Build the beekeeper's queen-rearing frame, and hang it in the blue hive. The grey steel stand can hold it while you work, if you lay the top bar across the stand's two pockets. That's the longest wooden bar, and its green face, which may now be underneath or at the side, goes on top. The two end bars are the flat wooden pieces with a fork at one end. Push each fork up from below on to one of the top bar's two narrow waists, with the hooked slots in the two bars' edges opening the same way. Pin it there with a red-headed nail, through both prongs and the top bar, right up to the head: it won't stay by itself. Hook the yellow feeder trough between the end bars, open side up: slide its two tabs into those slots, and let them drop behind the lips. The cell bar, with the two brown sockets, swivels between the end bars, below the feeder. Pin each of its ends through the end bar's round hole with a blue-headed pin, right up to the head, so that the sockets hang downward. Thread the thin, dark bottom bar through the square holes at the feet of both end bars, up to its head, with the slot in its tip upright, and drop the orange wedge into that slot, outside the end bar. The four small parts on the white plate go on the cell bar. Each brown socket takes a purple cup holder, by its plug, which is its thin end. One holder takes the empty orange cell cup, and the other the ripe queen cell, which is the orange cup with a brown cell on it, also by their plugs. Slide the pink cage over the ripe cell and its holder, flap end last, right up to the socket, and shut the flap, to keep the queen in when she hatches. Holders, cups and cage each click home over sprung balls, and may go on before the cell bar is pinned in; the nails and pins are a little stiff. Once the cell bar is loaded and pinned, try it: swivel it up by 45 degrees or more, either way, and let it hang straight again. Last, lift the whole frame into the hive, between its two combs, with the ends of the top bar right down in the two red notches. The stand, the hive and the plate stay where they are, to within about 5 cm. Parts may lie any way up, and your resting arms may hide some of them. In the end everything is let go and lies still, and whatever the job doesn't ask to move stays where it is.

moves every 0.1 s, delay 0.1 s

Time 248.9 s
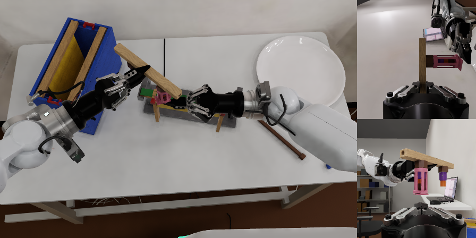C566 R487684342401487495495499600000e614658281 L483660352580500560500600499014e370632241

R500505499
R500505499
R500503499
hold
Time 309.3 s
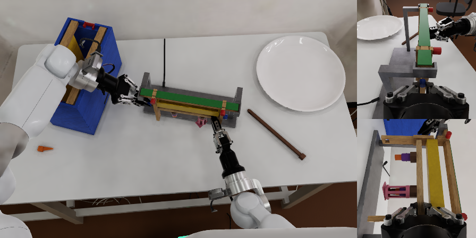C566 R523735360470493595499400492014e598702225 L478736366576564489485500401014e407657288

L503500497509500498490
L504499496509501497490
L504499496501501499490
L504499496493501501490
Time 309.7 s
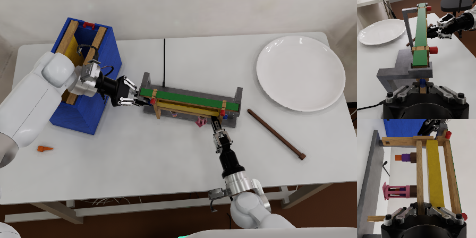C566 R523735360470493595499400492014e598702225 L478736367577564496485512402014e402657284

L505499499491501501490
L504500500491500501490
L502500501493499501490
L501500501496499501490
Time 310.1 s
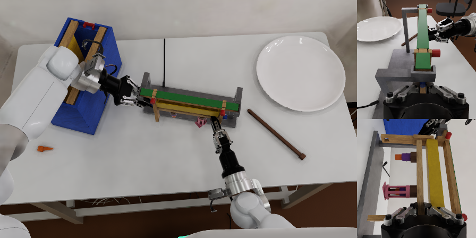C566 R523735360470493595499400492014e598702225 L479736365576564487484498401014e408657289

L502500501497500501490e507492508
L503500501496500501490e509492509
L502500500500500501490
L503500501503500499490
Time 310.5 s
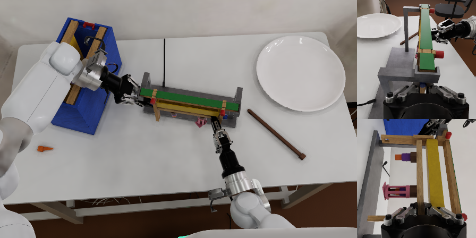C566 R523735360470493595499400492014e598702225 L480736366575565485485495401014e410655291

L503499499504501498490
L503500499503501498490
L503500498506501498490
L504499499509501498490e485494492
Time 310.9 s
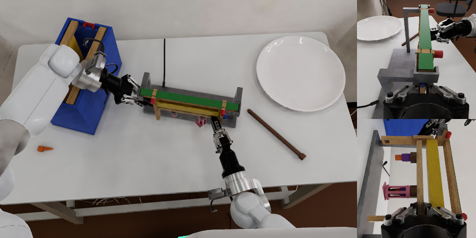C566 R523735360470493595499400492014e598702225 L480736366576564488484500401014e407655289

L504499497509501497490e484494491
L503498496508501498490
L504498496501501499490
L505498496494501501490
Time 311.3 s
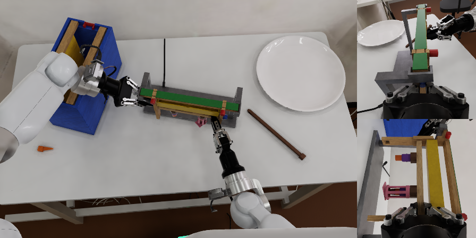C566 R523735360470493595499400492014e598702225 L480736366577564495485511402014e403653287

L505499499491501501490
L506499499491501501490
L505500500493500501490
L505499500496500500490
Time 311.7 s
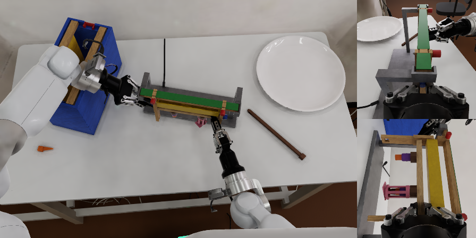C566 R523735360470493595499400492014e598702225 L480736366576564487484499401014e407654290

L504499500496500500490
L504499500496500500490
L504499500500501499490
L504499500503501498490
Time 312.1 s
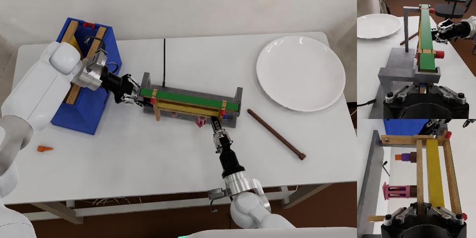C566 R523735360470493595499400492014e598702225 L480736366575564484484494401014e410654292

L504499499504500498490e493493498
L504499498504500499490e492492498
L503500497
L504498497
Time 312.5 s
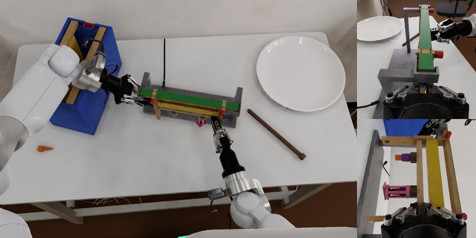C566 R523735360470493595499400492014e598702225 L480736366576564488485499401014e408652291

L504498497
L504499498
L505499498
L505499498
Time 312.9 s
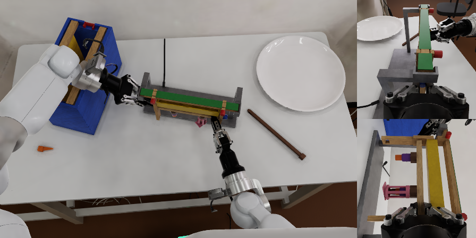C566 R523735360470493595499400492014e598702225 L480736366576564488485500401014e408652291

L500500500500500500490
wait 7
L500500500500500500514
L500500500500500500514
L500500500500500500511
hold
hold
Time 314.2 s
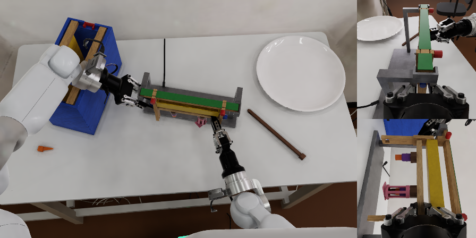C566 R523735360470493595499400492014e598702225 L480736366576564488485500401025e408652291

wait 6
R500500500500501500514
R500500500500501500509
R500500500500501500507
hold
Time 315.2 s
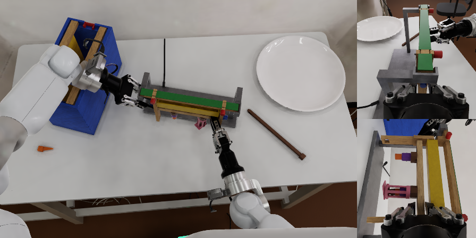C566 R523735360470493595499400492022e597702225 L480736366576564488485500401026e408652291

hold
hold
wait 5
R501500499 L492497502
R501500497 L484493503
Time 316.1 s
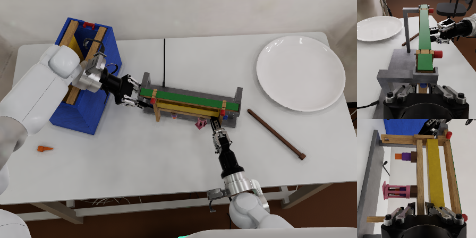C566 R523735360471493595499400492022e597702225 L480736366576564487484499401026e407652290

R502500496 L475484507501498499500
R502500496 L471477509501497499500
R502500498 L481484506
R502500498 L484484507502493496513
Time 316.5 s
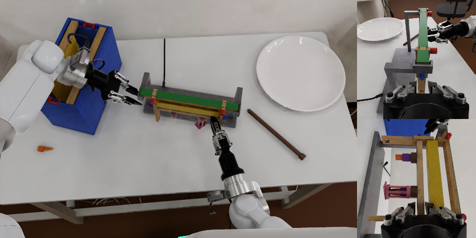C566 R523735358471493595499400492022e598702224 L471730367576564489486500401026e403649288

R502499497 L480479506503487492513
R503500497 L472478504504483491509
R503500497 L479478499504484490500
R503500497 L495482481504486491500
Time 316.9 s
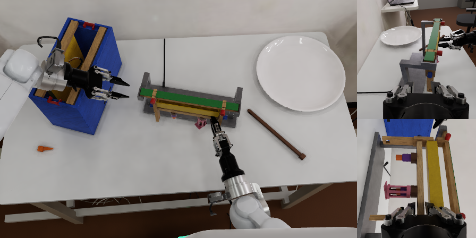C566 R523736357471493595499400492022e598702223 L461722370583556508506506400038e391647277

R502499496 L503486468504487493500
R502499498e498501494 L508492469502493495500
R502500498e498501494 L514496469501493496500
R502501498 L516497469502490496500
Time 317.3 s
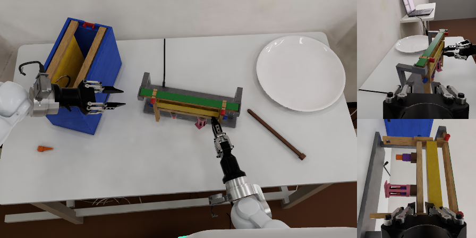C566 R524735356471493595498400492022e598702222 L460717362584547526524511404038e379644260

R501501497 L515501464501491496500
R501499497 L520506473502489495500
R501499497 L521509482504486494500
R502500497 L522515486503485493500
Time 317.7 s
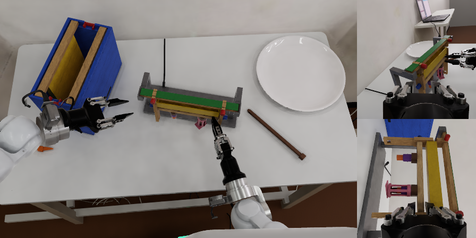C566 R524736355471493595499400492022e598702221 L466717354580540544542514410038e374643248

R502500496 L522516492503485492500
R502500496 L522517495504485492500
R502499496 L522518495503484493500
R503500497 L522518495503484493500
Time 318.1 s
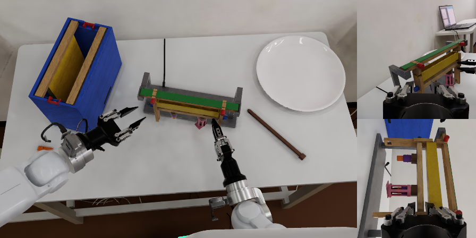C566 R524736354471493595499400492022e598702220 L473723353570529565564515425038e375650247

R503500497 L522516496504485492500
R503500497 L521518496503485492500e519541504
R502500496 L519519497503484493500e523545503
R502499496e498500493 L517518499504483493500
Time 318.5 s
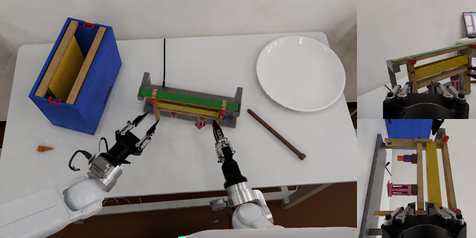C566 R525736353471493595499400492022e599701219 L481728353555517582581512443038e382664250

R503500496e498500493 L518517499504483493500
R502501497 L516517499503485493500
R501500497 L513515500502488494500
R500499498 L508513501502489496500
